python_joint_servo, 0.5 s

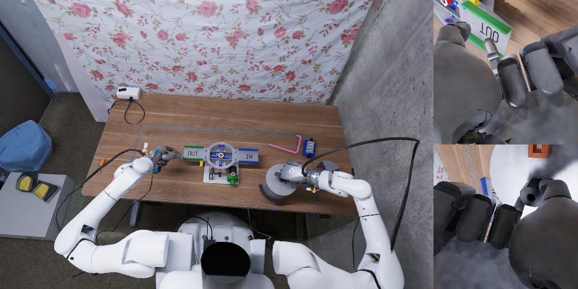R joints -93 -69 43 -116 -46 61 11, 380 -290 193, 36 -12 -93, -59 -80 -13, 27, tips -58 -146 228, -57 -184 231, -21 -142 134, -1 -145 130, 17 -145 120. L joints 67 66 -5 -132 -53 54 6, 476 205 170, -6 -78 -63, 64 46 -62, 23, tips -75 150 215, -74 182 215, -35 150 115, -15 151 116, 7 157 113. Camera -93 26 1264, 51 0 -86, 5 -100 2
right.servo_j([-1.628, -1.203, 0.751, -2.022, -0.810, 1.067, 0.199])
right.gripper.move(0.027)
right.move_thumb(-0.058, -0.146, 0.228)
right.move_index(-0.057, -0.184, 0.231)
right.move_middle(-0.021, -0.142, 0.134)
right.move_ring(-0.001, -0.145, 0.130)
right.move_little(0.017, -0.145, 0.120)
left.servo_j([1.172, 1.152, -0.087, -2.303, -0.923, 0.942, 0.110])
left.gripper.move(0.023)
left.move_thumb(-0.075, 0.150, 0.215)
left.move_index(-0.074, 0.182, 0.215)
left.move_middle(-0.035, 0.150, 0.115)
left.move_ring(-0.015, 0.151, 0.116)
left.move_little(0.007, 0.157, 0.113)

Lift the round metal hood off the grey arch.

right.servo_j([-1.024, -1.530, 0.003, -1.973, -0.892, 1.101, -0.089])
right.gripper.move(0.000)
right.move_index(-0.057, -0.183, 0.231)
left.gripper.move(0.025)
left.move_thumb(-0.075, 0.151, 0.215)
